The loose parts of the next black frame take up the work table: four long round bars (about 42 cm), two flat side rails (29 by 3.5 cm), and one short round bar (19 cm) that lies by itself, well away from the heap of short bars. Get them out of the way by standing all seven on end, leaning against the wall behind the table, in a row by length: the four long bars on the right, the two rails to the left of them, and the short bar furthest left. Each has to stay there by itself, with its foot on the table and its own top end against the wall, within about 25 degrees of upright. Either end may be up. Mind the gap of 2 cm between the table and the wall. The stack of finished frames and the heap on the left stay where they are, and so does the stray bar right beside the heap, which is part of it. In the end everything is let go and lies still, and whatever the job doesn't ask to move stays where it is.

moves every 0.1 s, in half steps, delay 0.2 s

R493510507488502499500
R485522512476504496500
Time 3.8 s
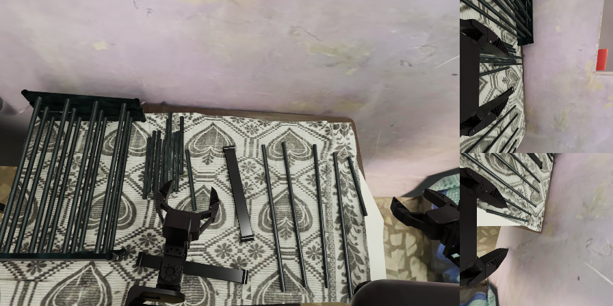C566 R640685307483561578597496524094e637669187 L498681310515524596599499485095e482662165

R475524522475498495482
R479512517482498498482
R492502509487504498485e604442539
R493512510470510494493e635416589
R489522517453512490477e662382639
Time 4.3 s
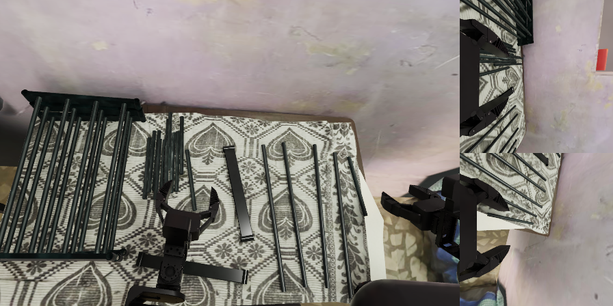C566 R635690310484572567597499525080e646669201 L498681310515524596599499485095e482662165

R478526521437514489478e671344679
R475530522424518487466e659320714
R489538517409524482476e627314741
R521552505394536474486e579326751
R552562501384542468495e529342749
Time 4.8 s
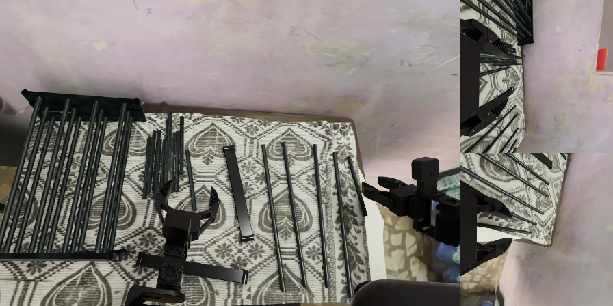C566 R622696317480580557595502531047e660660217 L498681310515524596599499485095e482662165

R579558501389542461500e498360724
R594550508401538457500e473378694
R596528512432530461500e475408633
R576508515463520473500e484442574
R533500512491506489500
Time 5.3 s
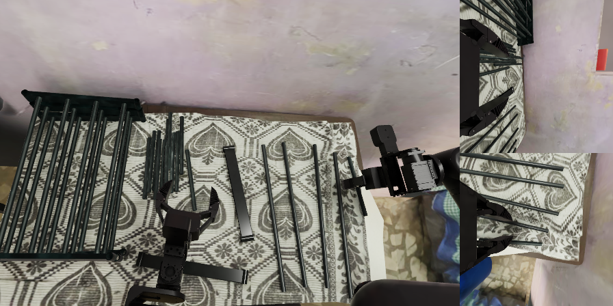C566 R617706317491599510598507517038e664643250 L498681310515524596599499485095e482662165

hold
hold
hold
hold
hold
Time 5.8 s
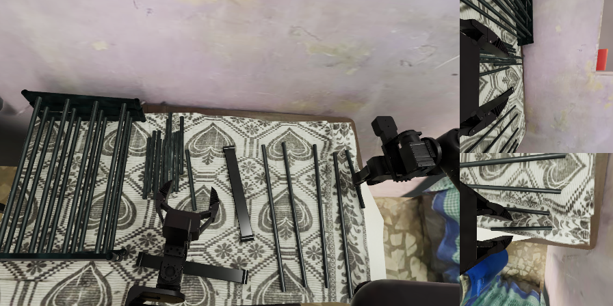C566 R624706319500600500599500511038e662637258 L498681310515524596599499485095e482662165

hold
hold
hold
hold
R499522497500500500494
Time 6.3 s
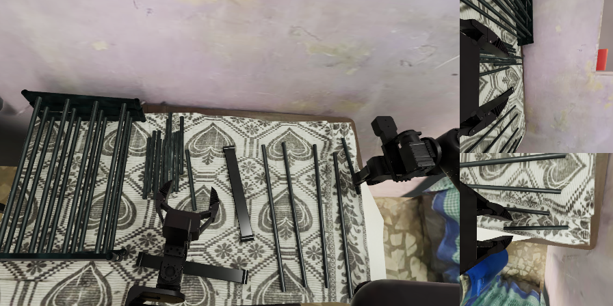C566 R624706319500600500599500511038e661637258 L498681310515524596599499485095e482662165

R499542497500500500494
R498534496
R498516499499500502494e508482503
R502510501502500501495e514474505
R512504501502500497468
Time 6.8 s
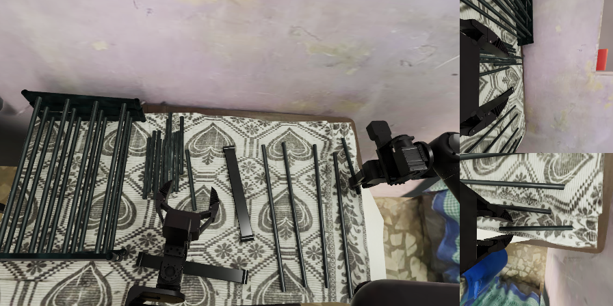C566 R623712319500600500599500512032e660639258 L498681310515524596599499485095e482662165

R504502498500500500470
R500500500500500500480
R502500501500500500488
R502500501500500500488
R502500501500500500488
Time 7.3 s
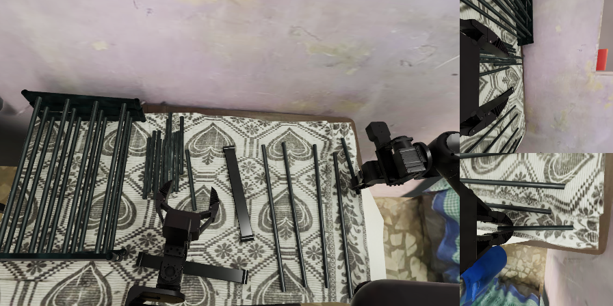C566 R623713319500600500599500512012e662636259 L498681310515524596599499485095e482662165

R502464501
R500430500
R504448505
R503484502e508480503
Re506488502
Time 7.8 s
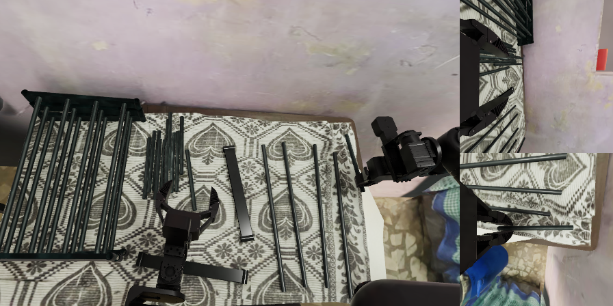C566 R623705319499600500599501512012e663633259 L498681310515524596599499485095e482662165

hold
hold
hold
R474496509508510503490
R448490520515518506490
R419488527525522512490
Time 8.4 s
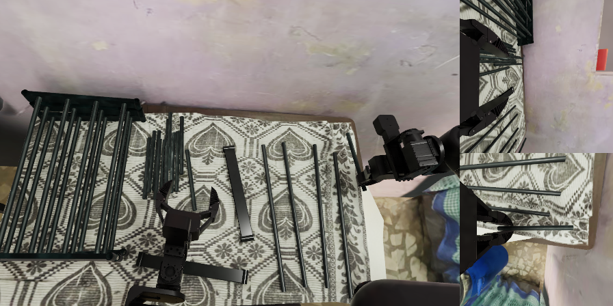C566 R623704319500600501599500510012e664631259 L498681310515524596599499485095e482662165

R405486533534526514490e510516475
R390486534538524511490e498526484
R381490533539520510490
R368494534541512511490
R366494537545506509490
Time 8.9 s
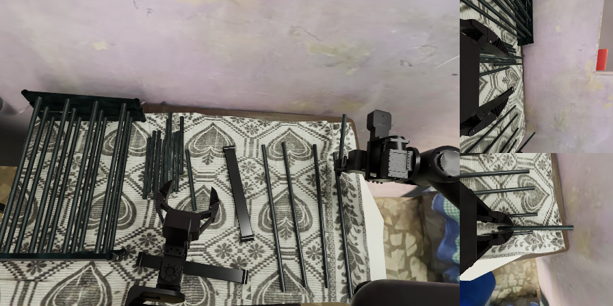C566 R602701330496595531599508488012e664637255 L498681310515524596599499485095e482662165

R362496537545496509490
R358500535543488508490
R365500539543482505490
R367504540538478504490e420550508
R372508544535474505490e422542508
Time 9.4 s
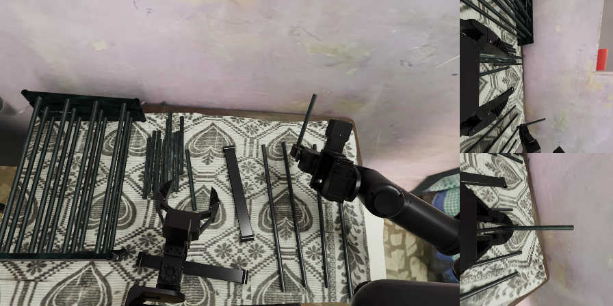C566 R569697342489573567598520495012e649651258 L498681310515524596599499485095e482662165

R372510544534470506490
R379512546533468505490
R380512545530466506490
R389516546527464506490
R397522546526462508490e421508514
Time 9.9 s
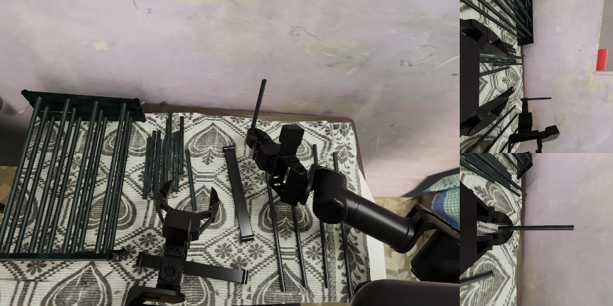C566 R536697354465546582593522528012e630659261 L498681310515524596599499485095e482662165

R419530549522470507490e414506512
R435536550514478507490
R468534541507488500490
R496530531
R505520521
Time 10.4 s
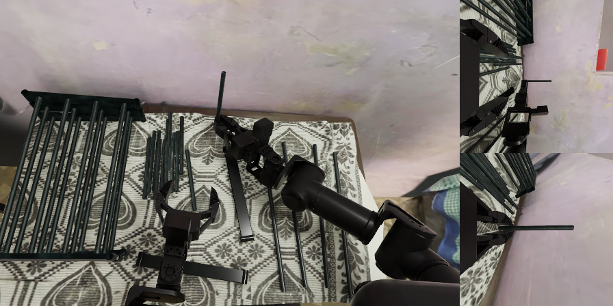C566 R513702366440526575580521557012e611660265 L498681310515524596599499485095e482662165

R499512512
R497504508
R498502506
R498498503
R496496502
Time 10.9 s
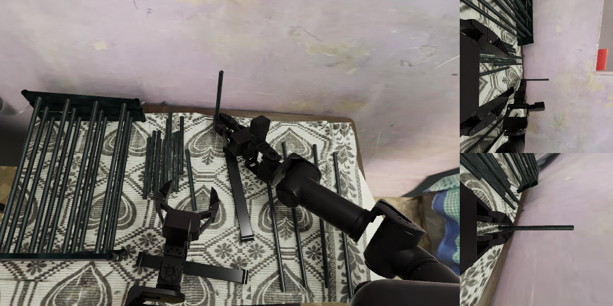C566 R513707369440527575580519557012e604658266 L498681310515524596599499485095e482662165

R497496501
R497496501
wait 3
R498500499500500500516
R498502499500500500516
R498502499500500500514
R500502500500500500506
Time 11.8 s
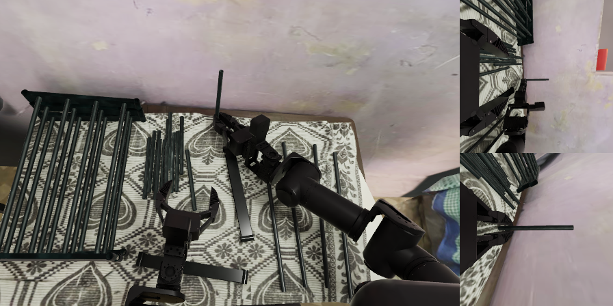C566 R513707370440527575580519557017e604658266 L498681310515524596599499485095e482662165

hold
hold
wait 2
R509496487
R518492476
R542482463491502496500 L502504487496510507500e437480501
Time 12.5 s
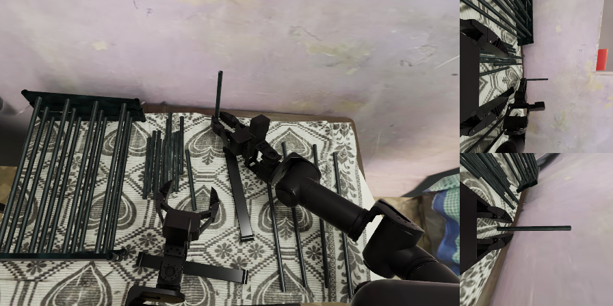C566 R513706370440526575580519557027e606658266 L498681310515524596599499485095e480661165

R555468455481506492500 L504508473490522515500e406464499
R569458445475508490500 L502512461483534525500
R574458437469510489500 L504514455481538528500
R587466428468510486500 L501512448481540531490
R589468425468510486500 L503516442480542530490
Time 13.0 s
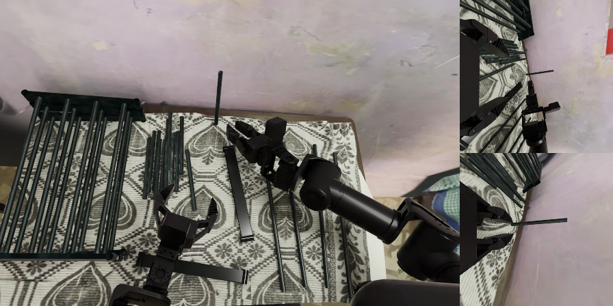C566 R527703359447543573585522548027e626657264 L500684304528535589594508467095e465654165

R597480421467510485505 L501518438480542530484
R601484419468512486505e567490466 L502518436481540528489
R605490416468512486506e561492459 L502520436480540530486
R604492414466512486500 L502520433480542530490e434432530
R609494417467512485505 L502520433481542531486
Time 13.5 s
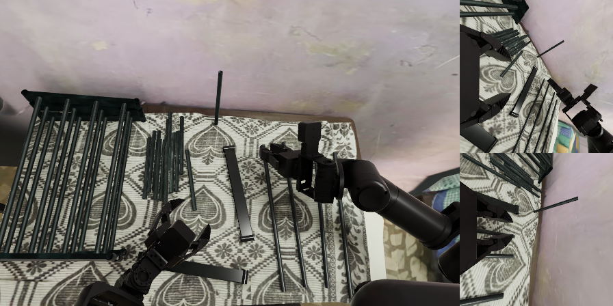C566 R552699338463571560592522531031e647652259 L501688288546559566571520432078e446639168

R607496418467512485500 L502524433480542530490
R605498416467512485500 L502524436481542528491
R604498418468512483500 L500522440481542528495
R603500420466512482500e548462468 L502526441480542530500
R599500422465512484500 L501526445480542530500
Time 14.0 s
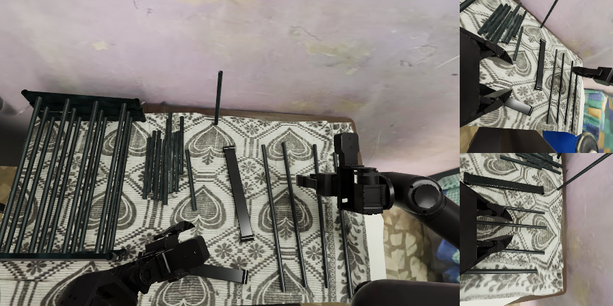C566 R579698316480591537598516514036e661645251 L502694271547581535534520408062e432624180

R591500429465512484500 L499528451479544527500
R585502435466512482500 L496530459481544528500
R567502447473510487500e527454492 L491536474483534525500
R558502457478510490500e526452494 L491540482487528520500
R535500477488506492500 L491524492493516510500
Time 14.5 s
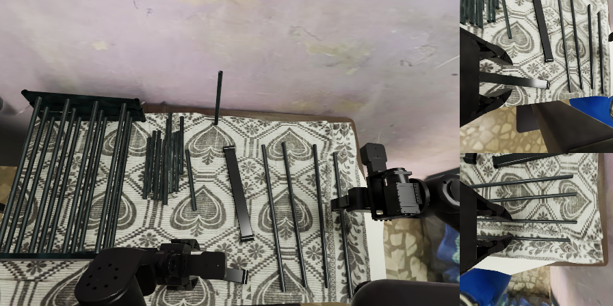C566 R602699296496600507600504500036e671636245 L501702259532595504494506400061e422616205

R512500493 L497508498
hold
hold
hold
hold
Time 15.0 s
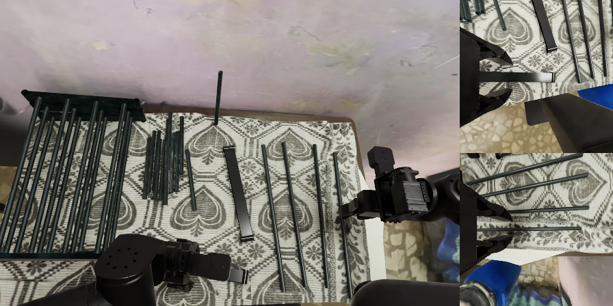C566 R607699292500600500600500496036e674631244 L500706257526597497484501401061e421614218

L500524500500498500494
L499544502500498500494
L497534498
L497518498499500502493
L499512497500500500495
L499508497497500501460
L499504497497500501460
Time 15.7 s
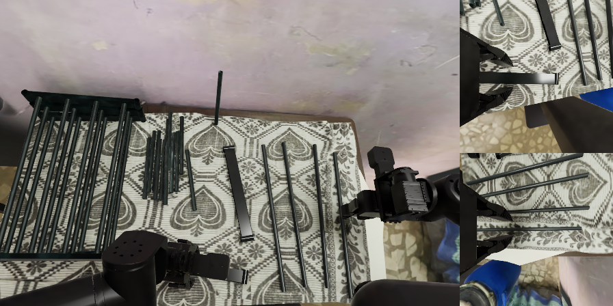C566 R607699292500600500600500496036e674631244 L500712258526597497485501401053e421613222

L499500502502500501460
L498500503502500501466
L498500503500500500466
L500500500500500500466
L499464502
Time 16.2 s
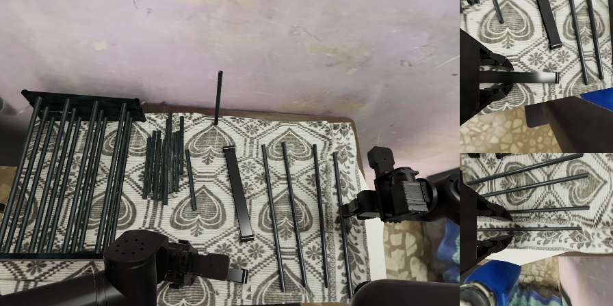C566 R607699292500600500600500496036e674631244 L500713258526597496485500401034e421613223

L499430502
L504446508
L504480508
L501498503
hold
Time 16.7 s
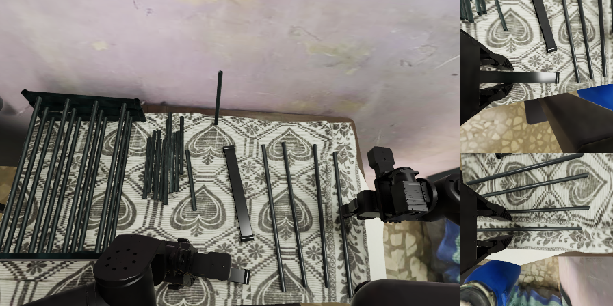C566 R607699292500600500600500496036e674631244 L500704257525597496485500401035e421614216

hold
L515476525507492493490
L528454548513482485490
L535436577523470477490
L536430590528462473490
L537430602528462473490
L537434610526462472490
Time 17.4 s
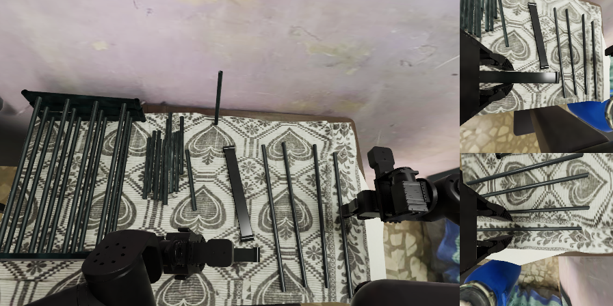C566 R607699292500600500600500496036e674631244 L506695268537592511503511401035e421615214

L533442619526462472490
L533446619526462472490
L532454621526462472490
L532460621525462474490
L530470617522462474490
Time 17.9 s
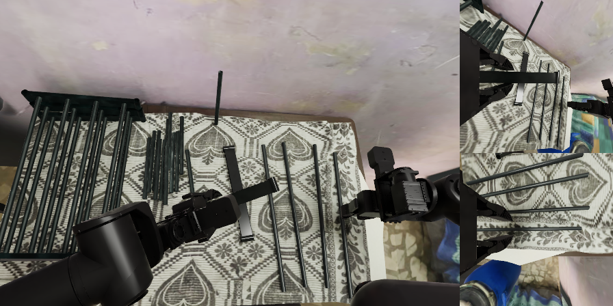C566 R607699292500600500600500496036e674631244 L516679297549573548542528414035e422612221

L531478615521464473490
L532484613522464471490
L532484613522462471490
L533490609522462471490
L533492609522464471490
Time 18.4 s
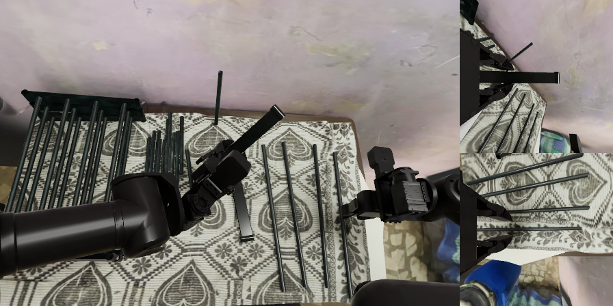C566 R607699292500600500600500496036e674631244 L524669329542545579576530442035e430599249

L529502604522464471490
L525504602523462470490
L519520590523462470490
L513528584525462471490
L500550568518468476490
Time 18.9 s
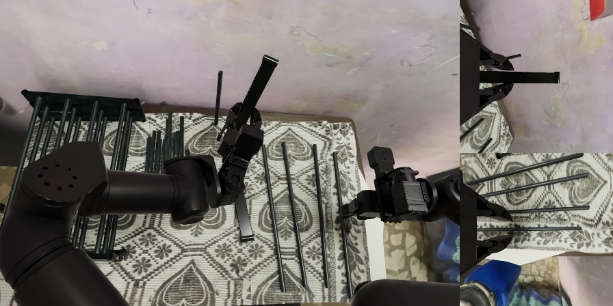C566 R607699292500600500600500496036e674631244 L531666357519517597596515478035e450613272

L492560555515474481490
L489552538507484490490
L498536525
L497518519
L499512512
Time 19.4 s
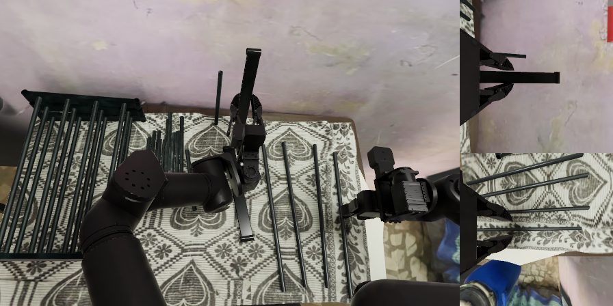C566 R607699292500600500600500496036e674631244 L531676371500502600600500500035e468634278

L500508507
L499506504
hold
hold
hold
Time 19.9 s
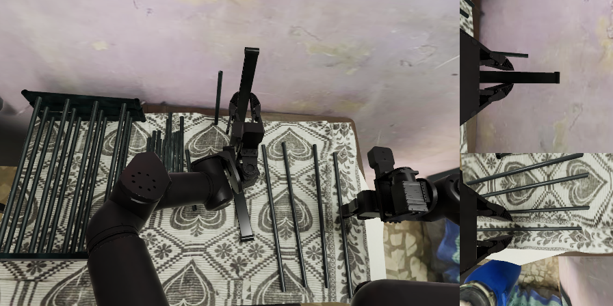C566 R607699292500600500600500496036e674631244 L531678373499502600600500501035e470636278

hold
L500500500500500500515
L500502500500500500515
L500502500500500500513
L500502500500500500506
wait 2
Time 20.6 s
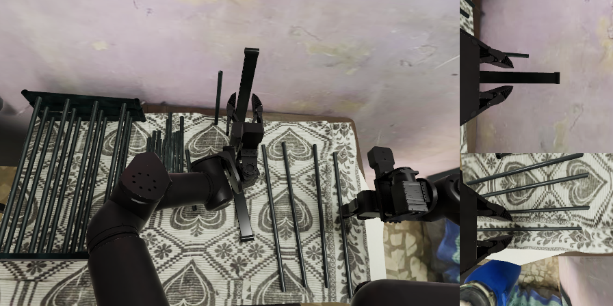C566 R607699292500600500600500496036e674631244 L531678374499502600600500501047e470636278

hold
L501500484
L501500467
L500508450486500500500
L497518440472498498500
L500518432460496495500
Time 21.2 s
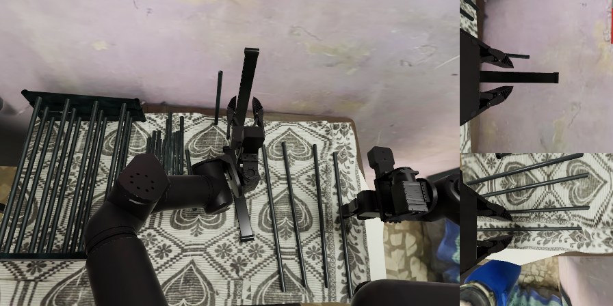C566 R607699292500600500600500496036e674631244 L531679369498504600600500502048e468635277

L500522428450496495500
L501518423448496494505
L501518421451496494505
L502524419451496494507
L499526420450496492505
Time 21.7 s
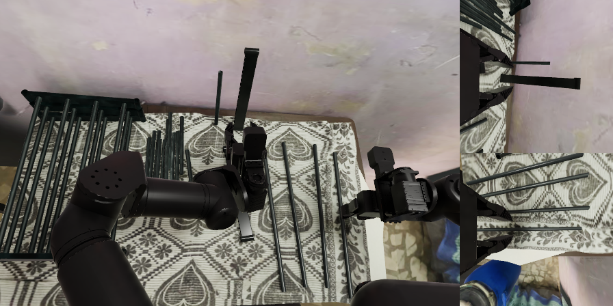C566 R607699292500600500600500496036e674631244 L529687351494544590600498507050e458627276

L499526422448496494506
L499526422450496495505
L500526428451494494500
L499528430448494494500
L501528438450494495500e502470508
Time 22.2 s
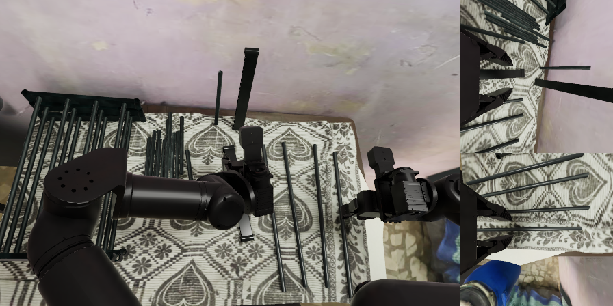C566 R607699292500600500600500496036e674631244 L529697329494581558599498513058e453621274

L500526447451494494500e507470512
L499528458459496496500
L500528468468496498500
L504516483484498499500
L501506496
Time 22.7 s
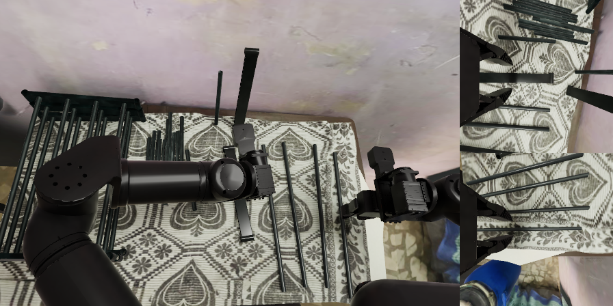C566 R607699292500600500600500496036e674631244 L529705313497598518598500518059e454617275

L500500500
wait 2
L503520499500500500495
L506540499500502500495
L502534497
L498520496499500502494
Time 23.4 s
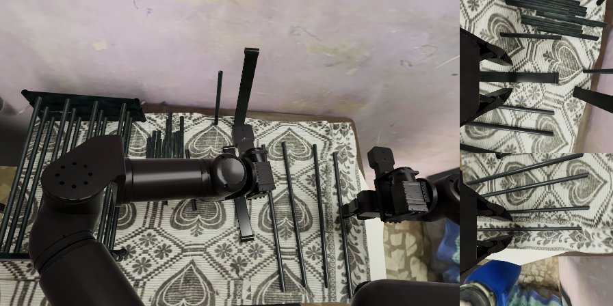C566 R607699292500600500600500496036e674631244 L530708312497599514598500519057e455618276

L498514499500500500495
L498510499500500500460e504492505
L498506499500500500460e504490505
L499500502502500501460
L498500499499500502466
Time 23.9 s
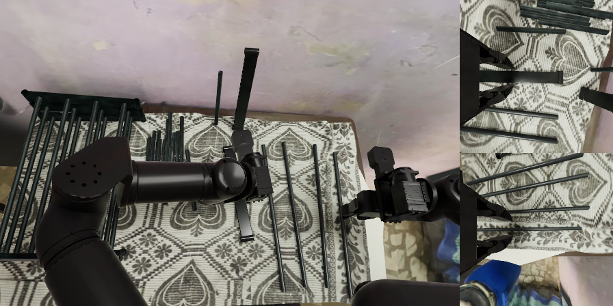C566 R607699292500600500600500496036e674631244 L531713311498599513598500519039e456619277

L498500499499500502466
L497500501500500500466
L498466499
L500430500
L504444505
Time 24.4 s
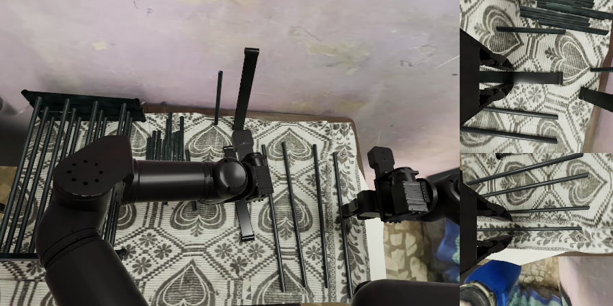C566 R607699292500600500600500496036e674631244 L530712311497599513598501519034e457618277

L504478505
hold
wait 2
L508482517513502502490
L516464537528504505490
L525448556544506503490
